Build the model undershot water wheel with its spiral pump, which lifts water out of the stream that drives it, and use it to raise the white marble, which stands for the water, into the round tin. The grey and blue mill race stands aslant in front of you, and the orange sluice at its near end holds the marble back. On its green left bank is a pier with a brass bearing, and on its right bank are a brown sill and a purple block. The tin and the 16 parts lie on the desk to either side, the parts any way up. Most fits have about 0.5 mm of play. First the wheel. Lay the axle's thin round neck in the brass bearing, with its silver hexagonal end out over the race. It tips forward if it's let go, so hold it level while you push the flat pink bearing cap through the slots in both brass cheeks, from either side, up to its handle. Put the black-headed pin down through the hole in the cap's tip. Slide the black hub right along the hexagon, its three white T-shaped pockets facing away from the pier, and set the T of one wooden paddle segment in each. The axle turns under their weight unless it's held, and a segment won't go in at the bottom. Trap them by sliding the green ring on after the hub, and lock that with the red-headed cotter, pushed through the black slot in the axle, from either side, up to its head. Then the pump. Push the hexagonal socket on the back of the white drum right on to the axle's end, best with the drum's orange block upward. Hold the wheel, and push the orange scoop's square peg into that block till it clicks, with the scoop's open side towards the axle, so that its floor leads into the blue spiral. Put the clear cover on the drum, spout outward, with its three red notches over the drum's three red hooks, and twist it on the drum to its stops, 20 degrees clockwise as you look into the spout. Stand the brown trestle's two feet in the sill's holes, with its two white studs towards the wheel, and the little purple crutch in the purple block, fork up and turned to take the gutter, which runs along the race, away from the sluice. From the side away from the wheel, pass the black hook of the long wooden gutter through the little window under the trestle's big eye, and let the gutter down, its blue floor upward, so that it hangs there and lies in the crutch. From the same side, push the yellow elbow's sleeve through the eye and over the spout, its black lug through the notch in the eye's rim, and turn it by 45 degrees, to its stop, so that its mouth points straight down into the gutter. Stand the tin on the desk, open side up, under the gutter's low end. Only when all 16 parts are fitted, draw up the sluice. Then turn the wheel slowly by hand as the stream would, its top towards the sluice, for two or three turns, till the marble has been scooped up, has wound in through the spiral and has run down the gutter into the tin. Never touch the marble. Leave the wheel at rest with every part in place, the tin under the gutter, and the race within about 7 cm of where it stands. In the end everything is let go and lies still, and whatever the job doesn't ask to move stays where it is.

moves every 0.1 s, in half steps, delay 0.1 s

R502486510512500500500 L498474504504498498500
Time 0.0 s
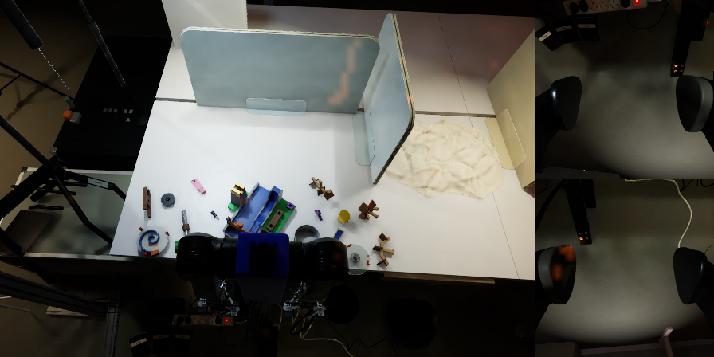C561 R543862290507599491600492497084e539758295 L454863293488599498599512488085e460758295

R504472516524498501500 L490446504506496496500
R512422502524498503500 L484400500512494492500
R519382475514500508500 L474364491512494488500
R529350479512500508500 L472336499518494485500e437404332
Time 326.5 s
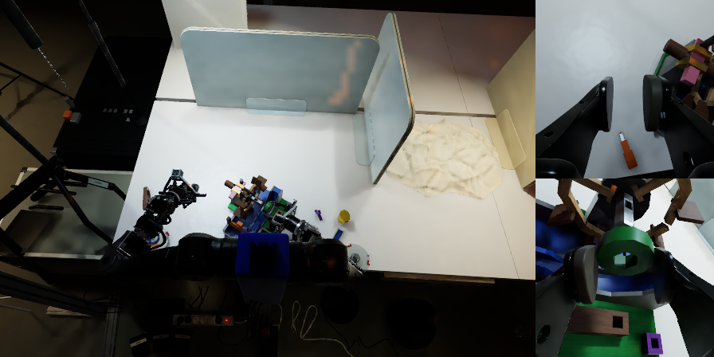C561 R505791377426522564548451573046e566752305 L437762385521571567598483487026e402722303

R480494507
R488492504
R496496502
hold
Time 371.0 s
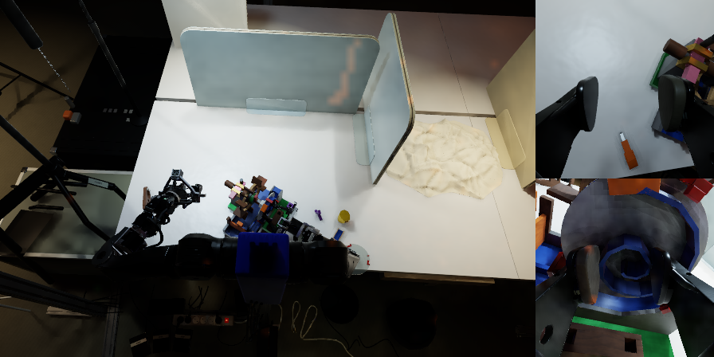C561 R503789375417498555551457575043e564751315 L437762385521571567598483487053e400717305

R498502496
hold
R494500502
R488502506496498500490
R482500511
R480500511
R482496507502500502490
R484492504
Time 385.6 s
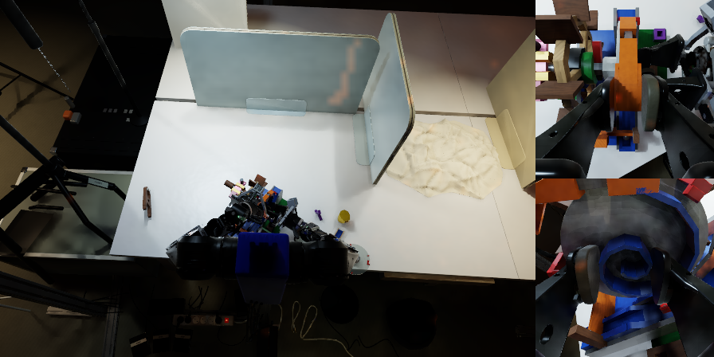C561 R501787378417499556543563565043e564750317 L499771373534577555584501446023e436751321

hold
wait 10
L504504504
L506508510
L508510516
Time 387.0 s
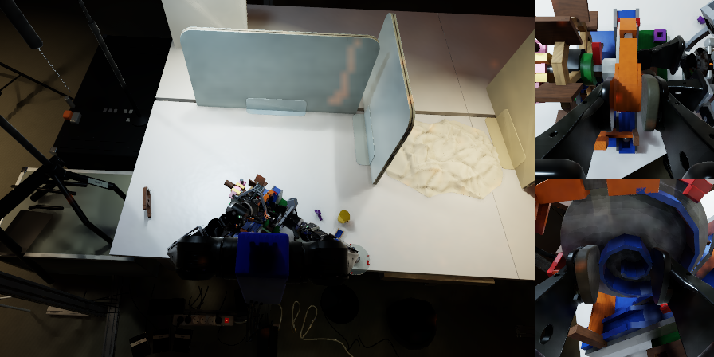C561 R501787378417499556543563565043e564750317 L499772374534576555584501446023e437751322

L511510518
L507506518502498500490
L505502522506498498490
L503500524508498498490
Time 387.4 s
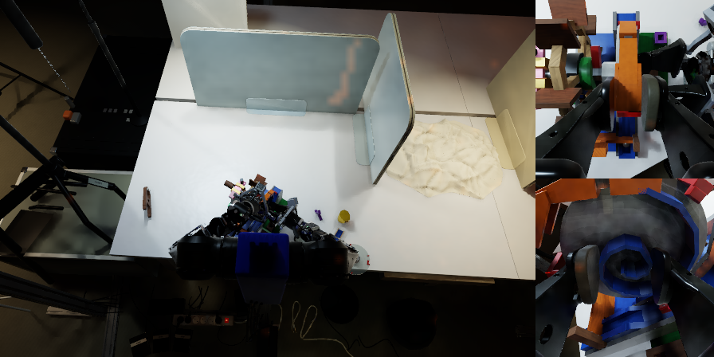C561 R501787379418500557544563564043e564750318 L500772375534576555584502446023e438751322

L503496528510496498490
L503498524508496498490
L503498522508496500490
L503498522508496500490
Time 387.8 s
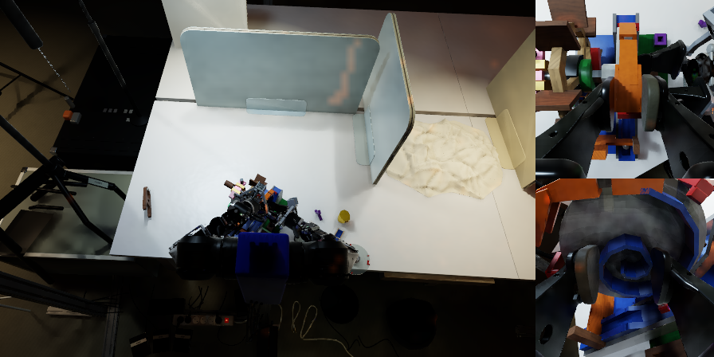C561 R501787379418500557544563564043e564750318 L500772376534576555584501446023e438751322

L501496522508496500490
L501496522508498500490
L501496522508498500490
L501496522508498500490
L501496522508498500490
L501496522508498500490
L501498522508498500490
L501498522508498500490
L501496522508498500490
L501496522508496500490
L500496516504496502490
L500494510502496502490
L502494506500496504490
L502494500498496504490
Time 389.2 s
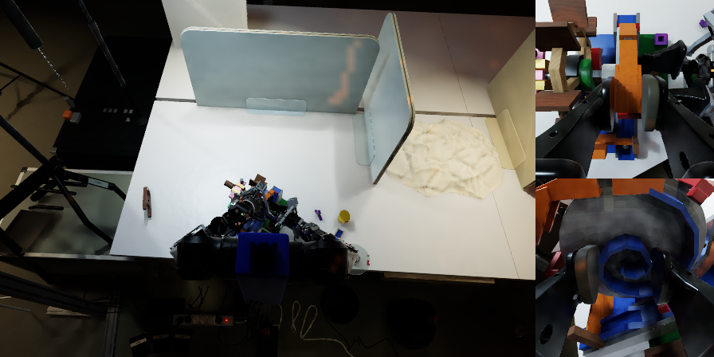C561 R501787379418500557544562565043e564750318 L500772376532577555585502447023e439751323

L504496504
L504498508
L504502506
L502502506
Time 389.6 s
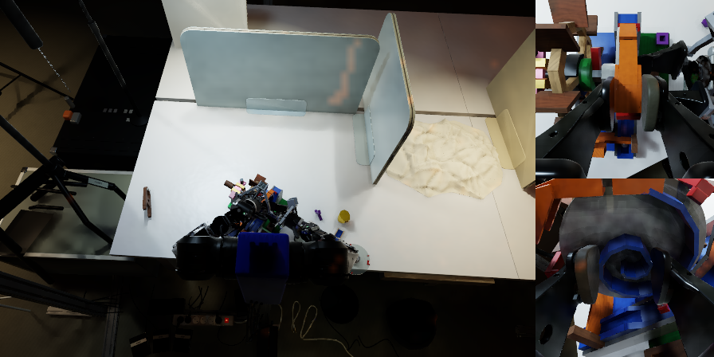C561 R501787379417500556544562565043e564750318 L501772376531578555586502448023e441752324

L502502504
L502502504
L502502506
L504502506e512504498
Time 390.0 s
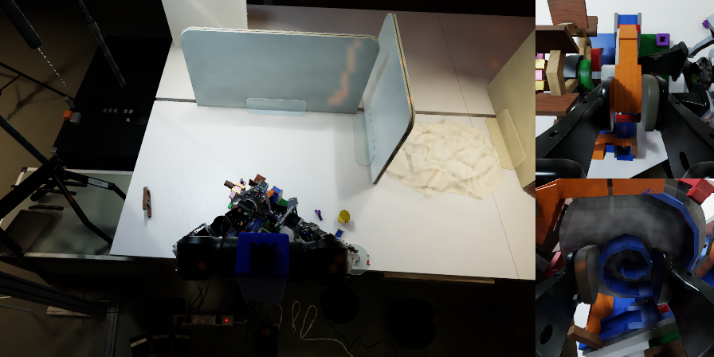C561 R501787379417500556544562565043e564750318 L501773376531578555586502448023e441752324

L502500508e510504498
L500500506
L500498506
L500498506
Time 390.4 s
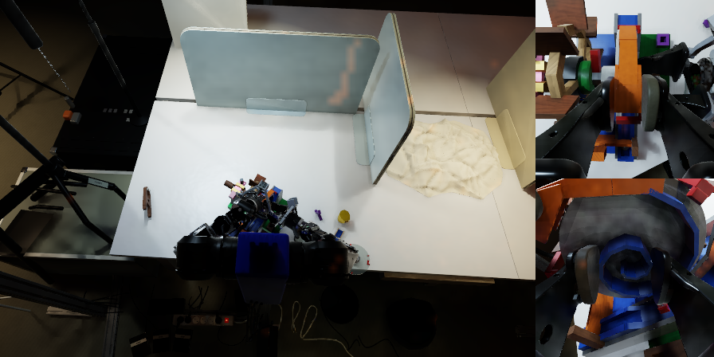C561 R501787379417500556544562565043e564750318 L501773377531578555585503448023e442752323

L498498506
L498498506
L498498506
L500498506
L500500504
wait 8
R500498502498500500514 L500500504500500500514
R498498502498502502512 L500500504500500500510
R520500487498502502508 L492482488500500500507
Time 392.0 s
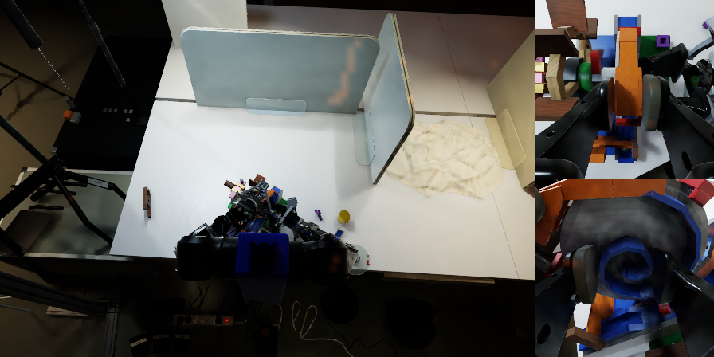C561 R501787379417499556544562566053e565750318 L501773377531578555585503448032e441752323

R541502475 L485462474
R567490472490504488500e581462481 L445460482500492498500
R587486475481506471500e611438477 L408470497500484494500
R601474477475502453500 L378486512500478494500
